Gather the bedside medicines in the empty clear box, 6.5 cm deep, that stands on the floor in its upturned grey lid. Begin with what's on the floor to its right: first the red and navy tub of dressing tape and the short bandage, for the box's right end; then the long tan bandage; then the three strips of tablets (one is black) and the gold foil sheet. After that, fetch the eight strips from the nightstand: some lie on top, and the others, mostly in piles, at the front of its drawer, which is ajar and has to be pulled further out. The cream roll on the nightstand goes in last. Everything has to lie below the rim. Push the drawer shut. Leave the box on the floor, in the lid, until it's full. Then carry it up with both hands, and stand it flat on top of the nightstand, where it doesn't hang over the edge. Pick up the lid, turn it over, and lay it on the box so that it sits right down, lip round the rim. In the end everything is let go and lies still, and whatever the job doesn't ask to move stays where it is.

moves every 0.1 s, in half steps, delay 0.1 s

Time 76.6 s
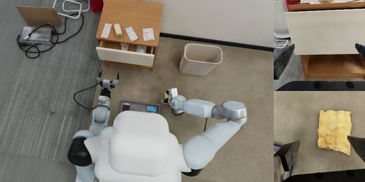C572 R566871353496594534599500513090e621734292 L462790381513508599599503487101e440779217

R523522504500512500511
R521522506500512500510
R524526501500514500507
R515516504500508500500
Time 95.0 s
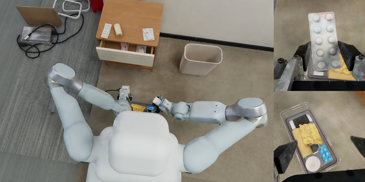C572 R526830333451580535552495585094e629709290 L484829349504585553600500493048e411714334

L493554471500506500490
L493554471500506500490e488558481
L493556469498506502490e483562476
L489558469498504502490
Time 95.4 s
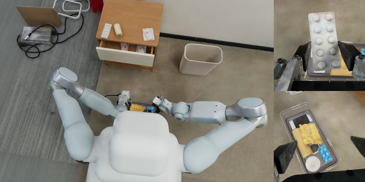C572 R526830333451580535552495585094e629709290 L483839343506585553599500488048e411722333

L493554473500506500490
L493554471500508502490
L493554471500508502490e489552473
L495556474500506500490e482556466
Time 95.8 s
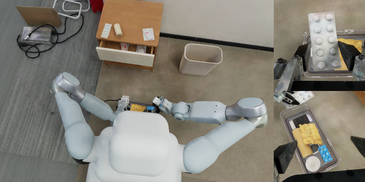C572 R526830333451580535552495585094e629709290 L483849338510584553598500482048e411731330

L489560475498502500490
L494560487
L495560494
L496562500e497548470
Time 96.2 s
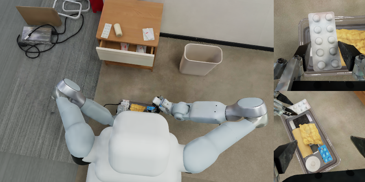C572 R526830333451580535552495585094e629709290 L482861334511585552598499481048e410740325

L496562502e494550464
L494562503
L494560505
L498546504
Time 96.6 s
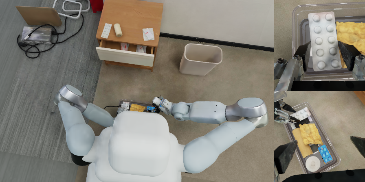C572 R526830333451580535552495585094e629709290 L482873333511585552598499480048e410748320

L496534504e497528476
L501518506500500502514e492520479
L496510502500500502507
L496502504500500500505
